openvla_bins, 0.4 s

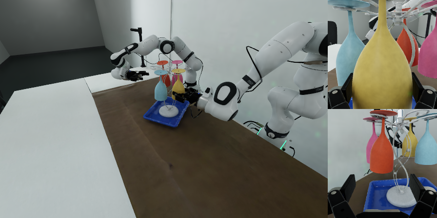R -138 -253 1045, 89 16 -43, -44 58 -69, 87. L 82 -113 825, -71 -42 56, 71 -41 58, 80. Camera 616, -1 -81 -58

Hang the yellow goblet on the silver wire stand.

128 128 128 128 128 128 255 123 130 130 123 124 133 115
